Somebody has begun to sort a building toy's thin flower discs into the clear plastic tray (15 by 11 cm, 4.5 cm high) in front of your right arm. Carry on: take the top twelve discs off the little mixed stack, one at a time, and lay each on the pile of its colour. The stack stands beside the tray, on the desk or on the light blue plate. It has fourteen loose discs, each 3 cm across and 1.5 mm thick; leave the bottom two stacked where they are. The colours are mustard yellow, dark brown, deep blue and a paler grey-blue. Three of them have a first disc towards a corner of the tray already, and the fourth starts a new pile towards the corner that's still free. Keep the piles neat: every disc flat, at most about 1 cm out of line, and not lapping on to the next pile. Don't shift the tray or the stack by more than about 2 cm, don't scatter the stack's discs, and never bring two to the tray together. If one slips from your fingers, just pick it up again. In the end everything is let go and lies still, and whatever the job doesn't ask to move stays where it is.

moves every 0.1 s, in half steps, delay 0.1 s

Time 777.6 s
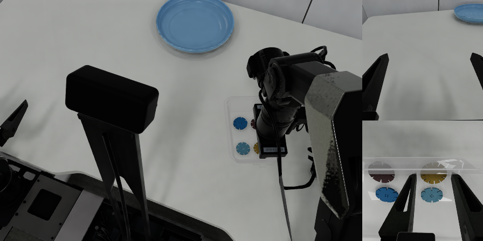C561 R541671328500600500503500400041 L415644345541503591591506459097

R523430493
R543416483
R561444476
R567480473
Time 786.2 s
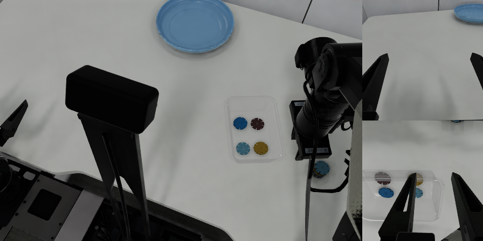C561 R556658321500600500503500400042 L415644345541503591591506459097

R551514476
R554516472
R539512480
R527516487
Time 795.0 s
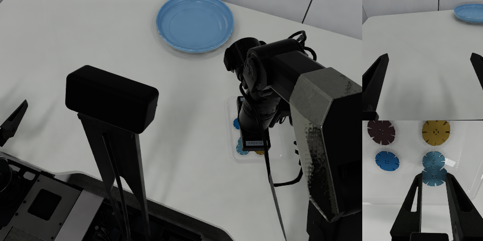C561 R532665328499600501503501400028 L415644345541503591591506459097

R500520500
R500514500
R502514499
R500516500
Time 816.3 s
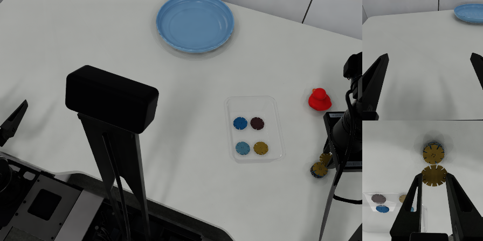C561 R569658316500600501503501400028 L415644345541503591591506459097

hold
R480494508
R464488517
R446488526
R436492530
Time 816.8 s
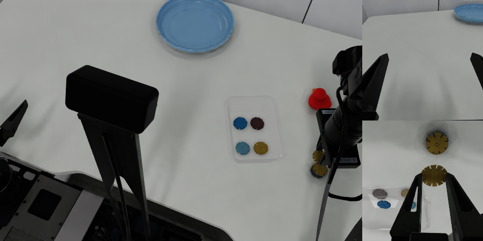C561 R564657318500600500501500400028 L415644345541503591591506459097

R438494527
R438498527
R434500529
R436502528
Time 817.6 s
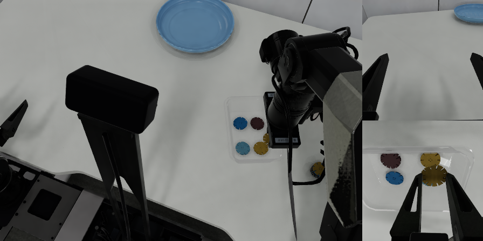C561 R543660328499600501502501400028 L415644345541503591591506459097

R492526501
R497524499
R499522498
R499520498
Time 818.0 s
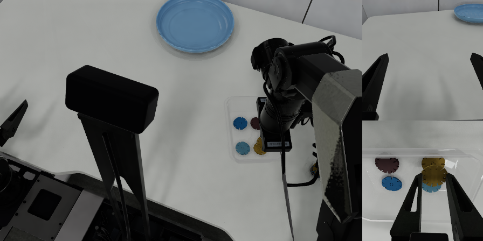C561 R541666328499600501503501400028 L415644345541503591591506459097

R500516500
R499516498
R499516498
R499512498
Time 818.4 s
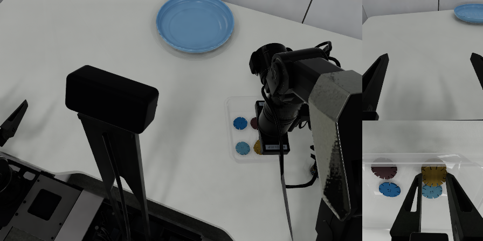C561 R541669328499600501503501400028 L415644345541503591591506459097

R500508500
R500506500
R500504500499500498514
R500502500499500498514
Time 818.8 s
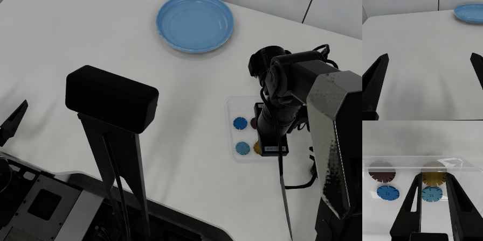C561 R541670328499600501503501400031 L415644345541503591591506459097

R500502500502500499507
hold
hold
hold
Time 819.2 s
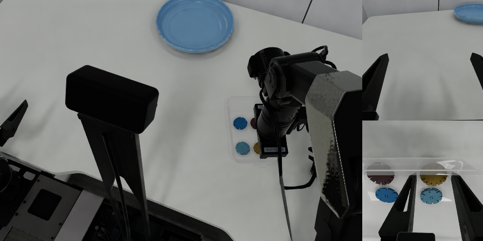C561 R541671328500600500503500400041 L415644345541503591591506459097

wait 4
R500474500
R502450499
R525428492
R547420483
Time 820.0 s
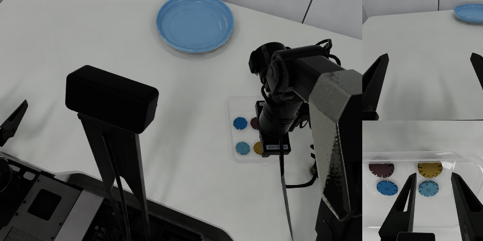C561 R541666327500600499503499400041 L415644345541503591591506459097

R566450476
R571482474
R572502465
R549504476
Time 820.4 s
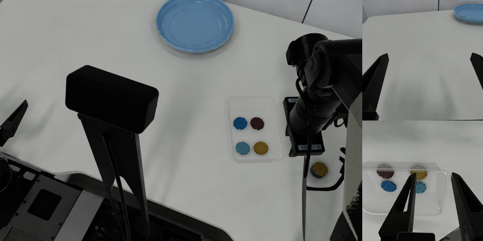C561 R553657322500600501504501400041 L415644345541503591591506459097

R546516480
R549524478
R552526473
R539518480
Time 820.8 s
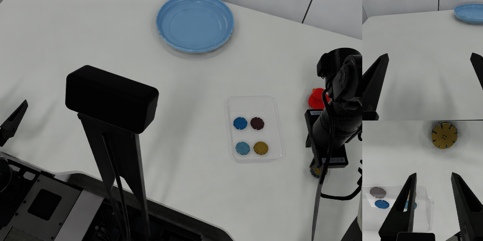C561 R562660319500600501504501400041 L415644345541503591591506459097

R527520487
R518524491
R514522492
R510518494
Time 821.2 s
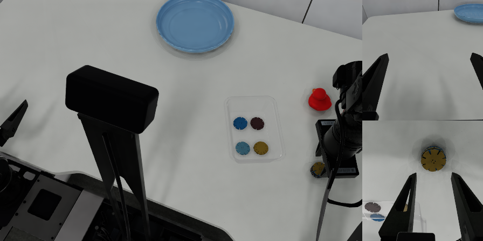C561 R568665315501600501503501400041 L415644345541503591591506459097

R509516494
R506516498
R505514502
R503512503
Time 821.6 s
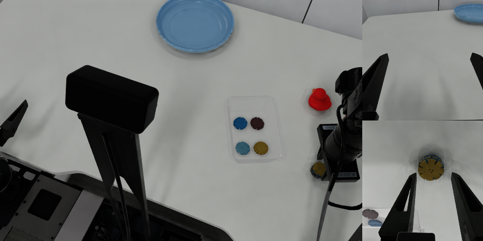C561 R569668315501600501503501400041 L415644345541503591591506459097

R503512503
R503510501
R503506501498500501494
R502504499498500501494
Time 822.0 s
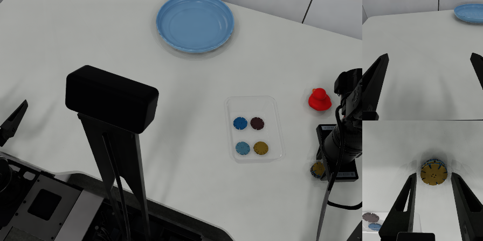C561 R569669316501600501503501400041 L415644345541503591591506459097

hold
hold
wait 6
R498500501500500500491
R500500500500500500491
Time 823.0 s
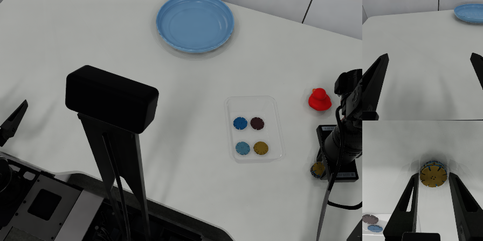C561 R569670316501600501503501400034 L415644345541503591591506459097

hold
hold
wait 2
R500492500
R500482500
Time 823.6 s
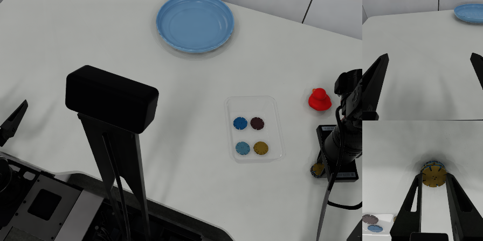C561 R569670315501600500503500400028 L415644345541503591591506459097

R495450504
R490422506
R493442509
R497476508
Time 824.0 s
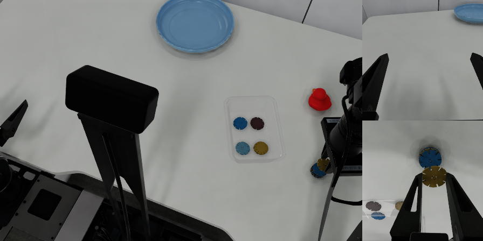C561 R569661316500600499502499400028 L415644345541503591591506459097

R498496501
hold
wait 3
R481494507
R465488514
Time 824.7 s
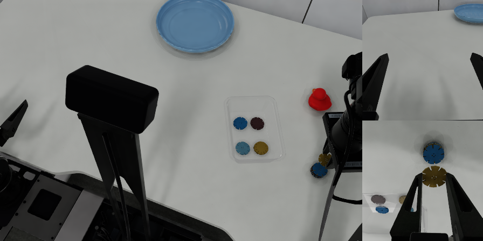C561 R568659316500600500502500400028 L415644345541503591591506459097

R448486525
R436490530
R440494528
R440498528
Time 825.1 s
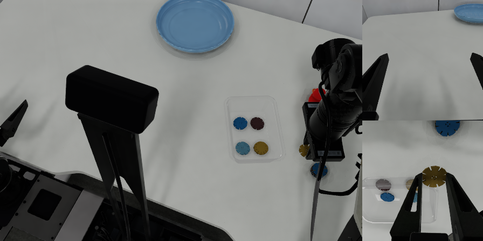C561 R559657320500600500501500400028 L415644345541503591591506459097

R436500530
R438502529
R453522523
R467536515
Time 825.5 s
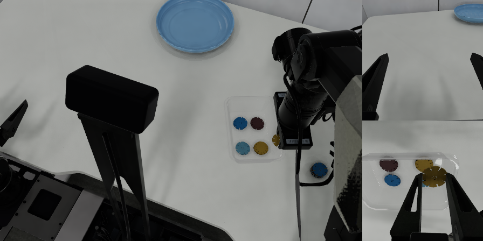C561 R546657326500600501502501400028 L415644345541503591591506459097

R476540510
R485530506
R493526503
R498524501
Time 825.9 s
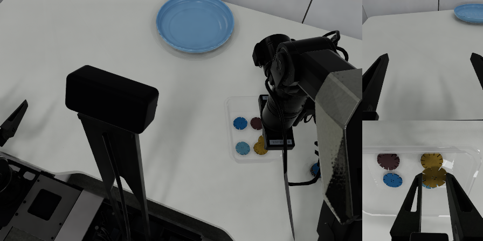C561 R542663328500600501503501400028 L415644345541503591591506459097

R500522500
R500520500
R500516500
R500514500
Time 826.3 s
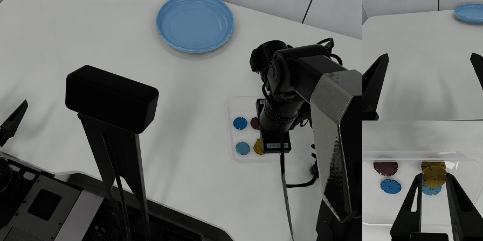C561 R541667328500600501503501400028 L415644345541503591591506459097

R501514502
R500512500
R502510499
R502508499
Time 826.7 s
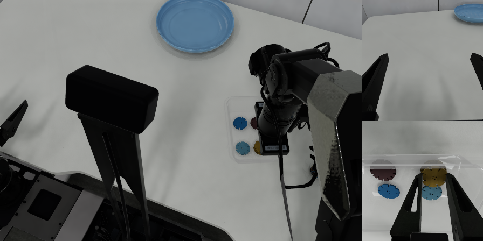C561 R541669328500600501503501400028 L415644345541503591591506459097

R501504502500500500514
R501502502500500500514
R503500501500500500507
R502500499
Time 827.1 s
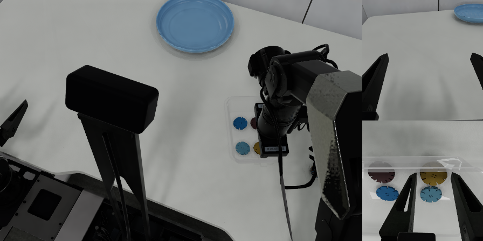C561 R541670328500600500503500400041 L415644345541503591591506459097

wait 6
R500476500
R502452499
R525432492
R547422483
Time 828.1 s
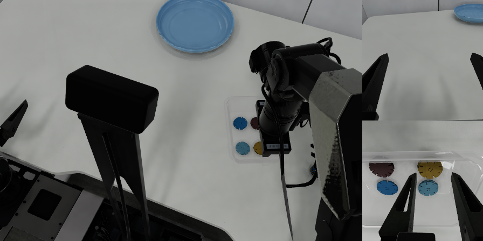C561 R542665327500600498503498400041 L415644345541503591591506459097

R565450474
R569484473
R570504466
R547506477
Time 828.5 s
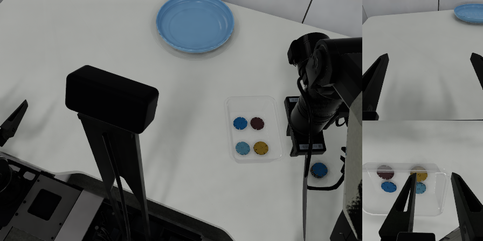C561 R554657322500600501504501400041 L415644345541503591591506459097

R543516479
R547524477
R549528472
R537520479
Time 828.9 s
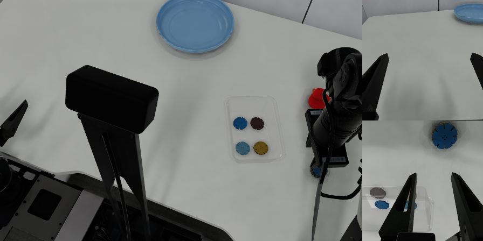C561 R563661318500600500504500400041 L415644345541503591591506459097

R523522487
R516524491
R512522491
R510518492
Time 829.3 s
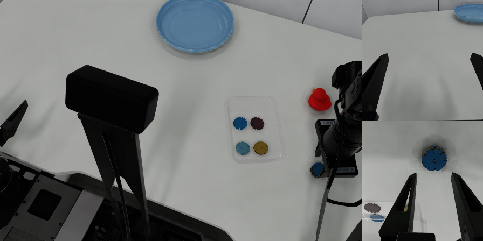C561 R567665316500600500503500400041 L415644345541503591591506459097

R509516494
R506516498
R503514503
R501512504
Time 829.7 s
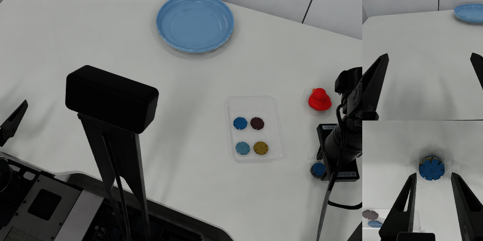C561 R569668315501600501503501400041 L415644345541503591591506459097

R501512502
R501510502
R500506500500500500494
R500504500500500500494
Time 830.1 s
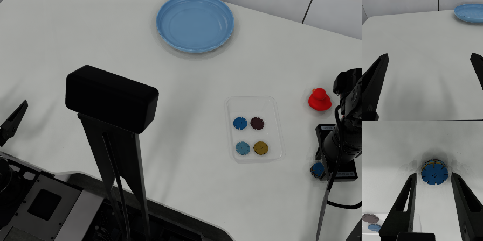C561 R569670316501600501503501400040 L415644345541503591591506459097

hold
hold
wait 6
R500500500500500500491
R500500500500500500491
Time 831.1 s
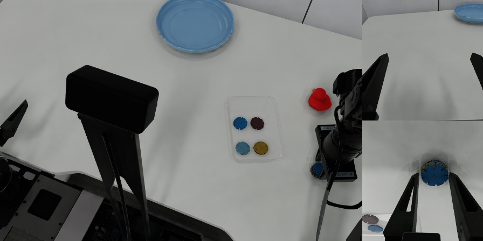C561 R569670316501600501503501400034 L415644345541503591591506459097

hold
hold
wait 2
R500492500
R500482500
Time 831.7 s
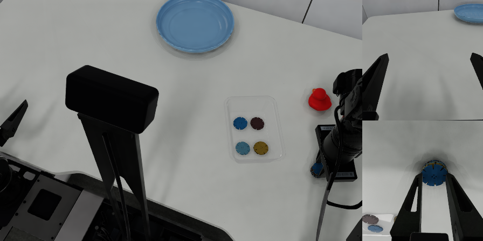C561 R569670316500600501503501400028 L415644345541503591591506459097

R496450501
R492422507
R496442510
R497476510
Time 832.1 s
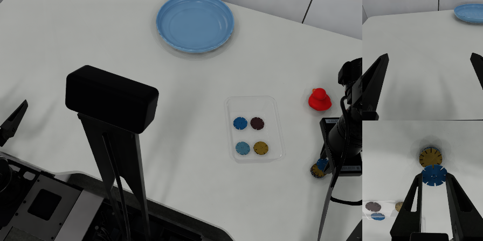C561 R568661316500600499502499400028 L415644345541503591591506459097

R498494501
hold
hold
hold
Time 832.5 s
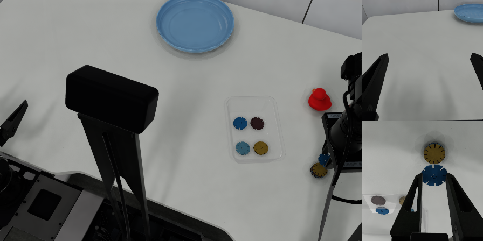C561 R568659316500600501502501400028 L415644345541503591591506459097

hold
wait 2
R483494511
R465488525
R448490538
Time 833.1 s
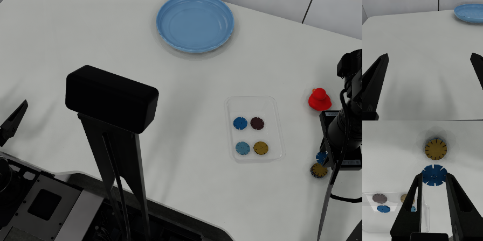C561 R566658318500600500501500400028 L415644345541503591591506459097

R442494543
R440498543
R440500543
R441500545
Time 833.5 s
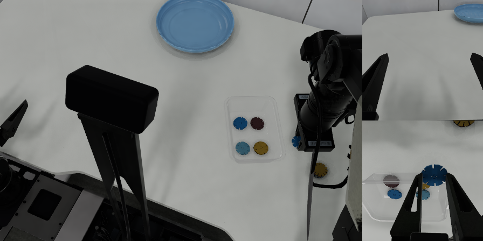C561 R555657326500600501501501400028 L415644345541503591591506459097

R441500545
R439502546
R438502544
R438502544
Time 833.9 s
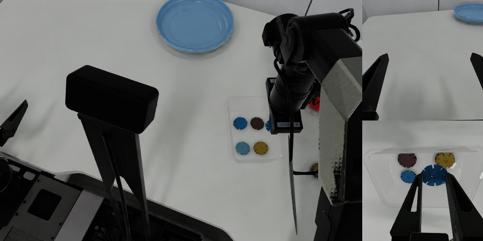C561 R543657334500600500501500400028 L415644345541503591591506459097

R447518540
R459534532
R470536523
R479526517
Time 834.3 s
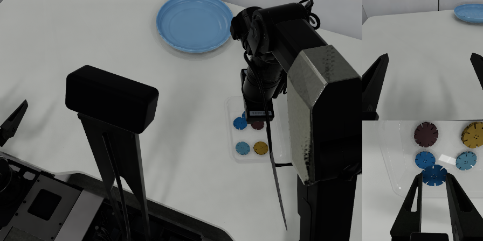C561 R533661341500600500502500400028 L415644345541503591591506459097

R489524511
R496524506
R500524500
R502520499
